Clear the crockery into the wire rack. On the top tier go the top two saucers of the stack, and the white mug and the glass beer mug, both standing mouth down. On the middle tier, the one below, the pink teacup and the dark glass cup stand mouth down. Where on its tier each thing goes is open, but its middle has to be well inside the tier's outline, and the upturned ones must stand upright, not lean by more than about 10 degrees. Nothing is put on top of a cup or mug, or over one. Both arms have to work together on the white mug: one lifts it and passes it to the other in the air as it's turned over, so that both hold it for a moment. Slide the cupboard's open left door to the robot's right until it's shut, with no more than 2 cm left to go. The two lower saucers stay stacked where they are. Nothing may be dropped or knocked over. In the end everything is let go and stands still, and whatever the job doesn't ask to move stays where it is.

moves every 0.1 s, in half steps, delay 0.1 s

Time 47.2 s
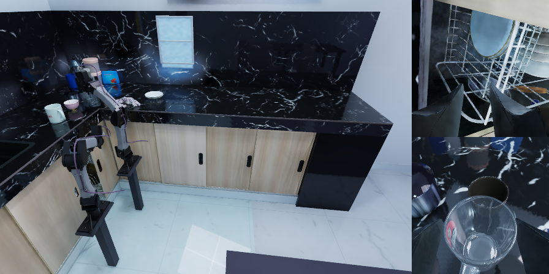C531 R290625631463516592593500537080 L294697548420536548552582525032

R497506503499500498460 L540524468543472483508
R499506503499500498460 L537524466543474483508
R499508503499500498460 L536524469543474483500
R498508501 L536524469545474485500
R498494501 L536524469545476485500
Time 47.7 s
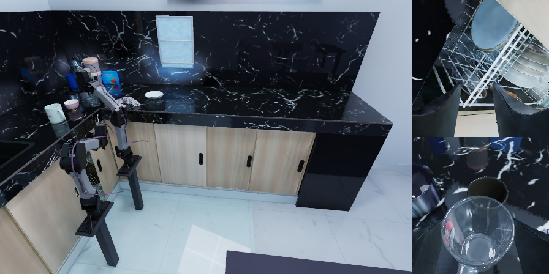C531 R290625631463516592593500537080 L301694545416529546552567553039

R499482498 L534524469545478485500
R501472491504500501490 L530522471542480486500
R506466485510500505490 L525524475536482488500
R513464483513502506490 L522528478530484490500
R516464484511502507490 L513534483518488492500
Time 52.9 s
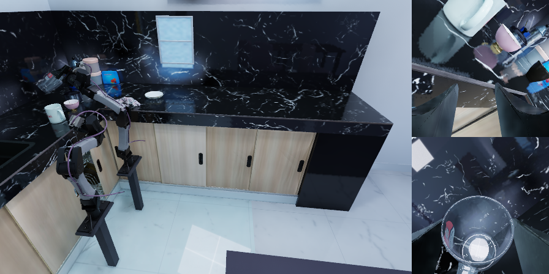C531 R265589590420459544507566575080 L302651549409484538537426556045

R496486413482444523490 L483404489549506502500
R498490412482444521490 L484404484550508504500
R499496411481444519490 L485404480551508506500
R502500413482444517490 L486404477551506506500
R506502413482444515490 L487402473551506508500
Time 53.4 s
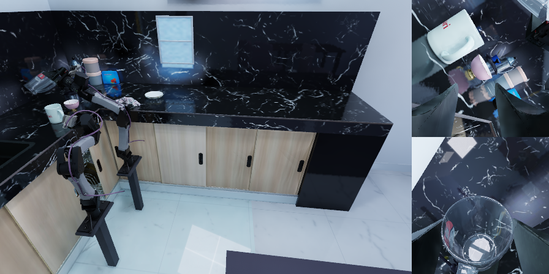C531 R260587574415450519475569567080 L298637545408474530535412532045

R511504414481444513490 L485402469550506510500
R513506415480442509490 L486408465548506511500
R515510419481444506490 L488408464549506513500
R517512427482446504490 L492412463547506514500
R517514437484452501490 L495420466541506514500
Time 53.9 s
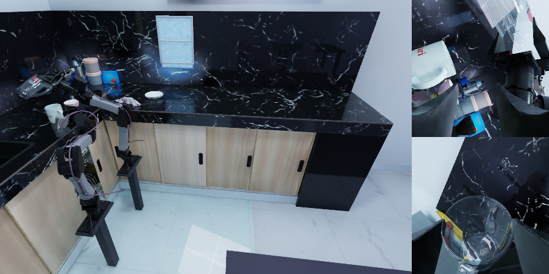C531 R260588557418444493448570550080 L293624537408464517537407504045

R514518449482460498490 L499428471534506514500
R509514470484474497490 L502442482523508513500
R507514478486480496490 L505446484519508513500
R508512485486484496490 L504446482519506513500
R506514485485484494490 L506444479522506514500
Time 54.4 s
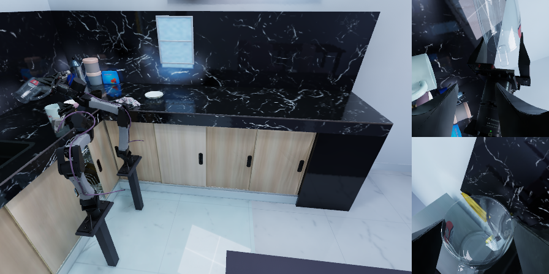C531 R262589547422442477438570535080 L291618532409460511539408490045

R504516488485484494490 L507444478522506514500
R505512490486486496490 L507450483517506513500
R504512492485488494490 L507450483517506513500
R501514491487488494490 L506448481517506513500
R501514496487490494490 L508450485517506513500
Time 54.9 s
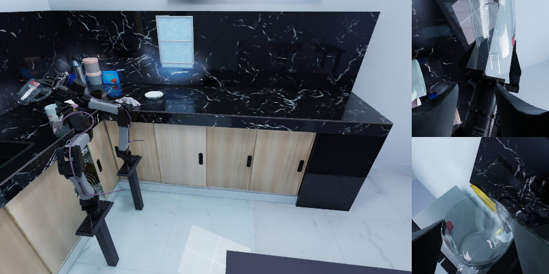C531 R263590542425442470434570528080 L290615529409458506540410483045

R498512501487494494490 L509454489513506513500
R496512506487498494490 L510458492511506513500
R493510511487500494490 L509462495508506512500
R492512513487502494490 L509464495508506512500
R492510513487502494490 L509462495506506513500
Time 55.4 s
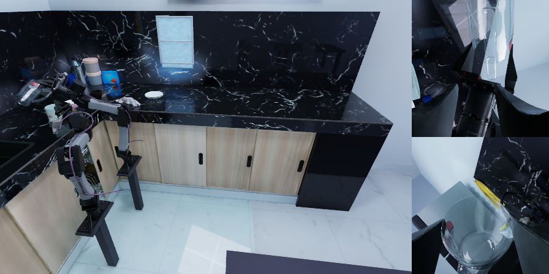C531 R264591541426442467433570525080 L290613528410457505541411479045

R494508513489504493490 L509470497506506511500
R500498513490504497490 L508480497503504508500
R506494511494504500490 L504490499
R506494506 L503492495
R510494503 L501496496
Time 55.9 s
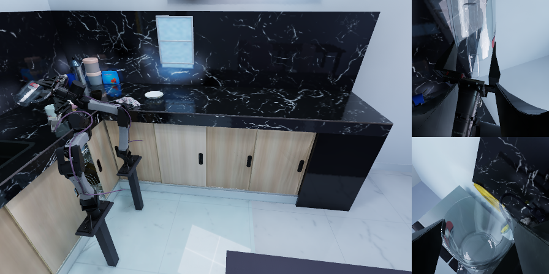C531 R262592542424443471436574522080 L291609528412453507545414477045

R509494501 L501498496
R508496499 L501498496
R504498499 L501498496
L501500496
R497504497 L501500496
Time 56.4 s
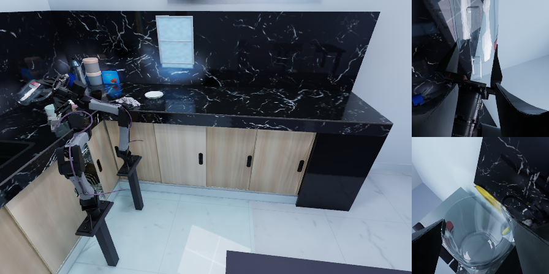C531 R264591543424441472435573522080 L291609528412452507545414476045

R497504497 L499500496
R495504497 L499500496
R497504497
R497504497
R497504497
R497504499
R496504499
R497502499
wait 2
L484498501
L468492500
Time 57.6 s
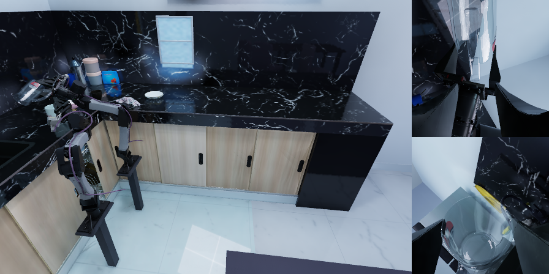C531 R263591542424442471435573522080 L291609527412452506545414477045

L476488498
L482480498508504504500
L482480504504506505500
L479480505504506505500
L488484508504506505500
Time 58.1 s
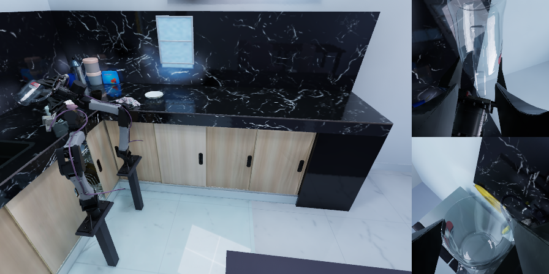C531 R263592542424442471436573522080 L284608526411454504544413478045

L493486511504506505500
L491490516501506504500
L487490517499506504500
L490496520499506503500
L491498522499506503500
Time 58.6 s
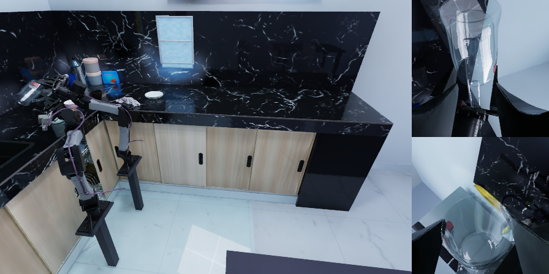C531 R263592542424442471436573522080 L281605524412453504545414476045

L489498525497504503500
L489500523
L491502524496504501500
L493506523496504501500
L495504523
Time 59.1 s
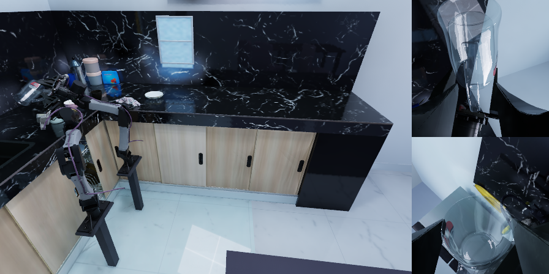C531 R263592542424442471436573522080 L280604524412453504545414476045

L497506522
L497506522496504501500
L497506522496504501460
L498506520496504501460
L500504513498502501475
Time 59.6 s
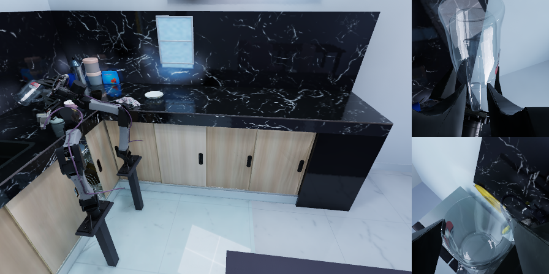C531 R263592542424442471436573522080 L280604526412453505545414476020

L501500508497502503485
L501500508497502503485
L501500508497502503485
L501500508
L503500508
L503500508
L503500508
L502500506
L502500506
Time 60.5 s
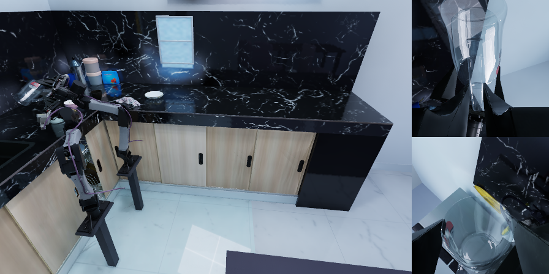C531 R263591543424442472436573522080 L279604526412453505545414475016

L502500506
L502502506
L502502506
L502502506
L502502506
L501502504
L501502504
hold
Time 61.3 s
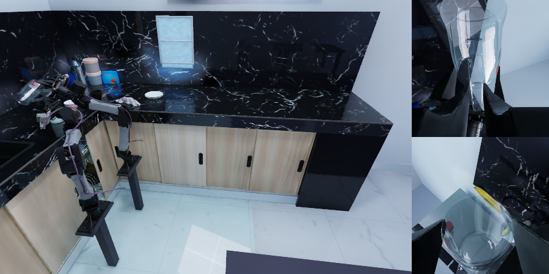C531 R263591543424442472436573522080 L279604527412452505545414475016

hold
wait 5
R499502498500498500514
R499502498500498500508
R499502498500498500507
L500500494
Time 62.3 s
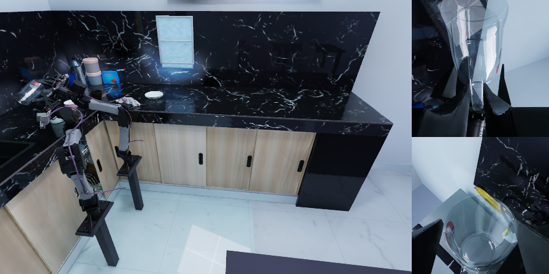C531 R263591543424442473436574522087 L279605528413451507546414479016

L501498489508500497490
L501498489508500497490
L501498489508500497490
L501498489508500497490
R496496506 L501498489506500498490
R489492512 L501498489
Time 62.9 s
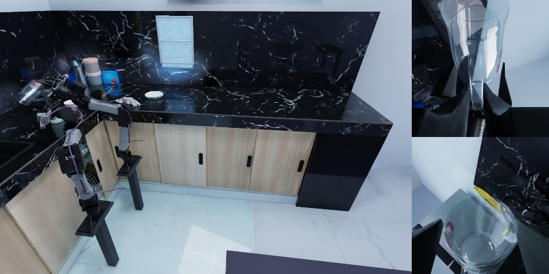C531 R263591543424442472436574522087 L279605528413452507546414478016

R483484518 L501496489
R481480525 L501496489
R479480532 L501494489
R479478537497508499500 L501494489
R484480552497510499500 L501494489
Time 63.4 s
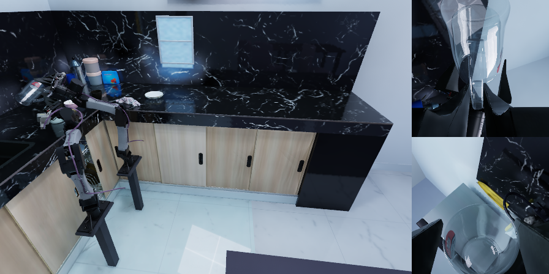C531 R261589543426442467434573520087 L279605528413452507545414477016

R490482565496510499500 L501494489
R495484573496510499500 L501494489
R495486571495508497500 L502492487
R478504565499516492492 L529498499501504497490
R465514558504526488492 L555512513498512494490
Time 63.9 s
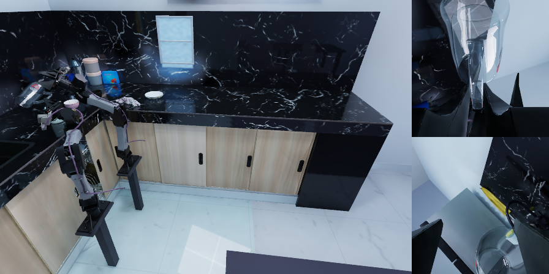C531 R264582553428439468431570521085 L278608528411455506543412480016

R455518560506534485500 L573526522494516489490
R455520553507532489500 L556516515496512493490
R454522556509536490500 L553520507495510491490
R452526563510542486500 L557528506492510490490
R450526570512546485500 L568536508492512488490
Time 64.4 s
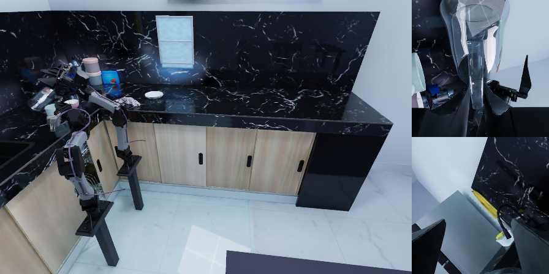C531 R264580558423443472436570531080 L289616533408464515534407483016

R455522562509540490500 L550520504496510493490
R457524561511540490492 L549526502493510492490
R456532563512542485492 L556532502491510492490
R455532568515546482495 L567540505489514491490
R458530563512540485500 L547528503492510494490
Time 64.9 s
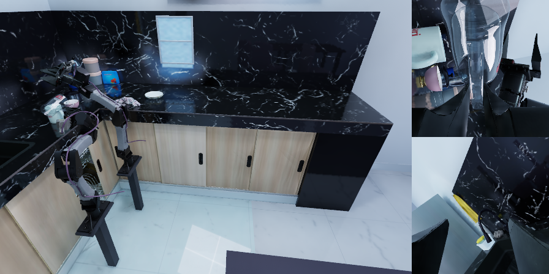C531 R264580562417448478444570545072 L301625535407473524525404489016

R461530560514540487500 L546530499492510494490
R462538562516540484500 L550538498489510493490
R461542564519542481500 L563548500487512492490
R461538560516536484500 L545534502490510495490
R464540556518536483491 L542540500488508496490
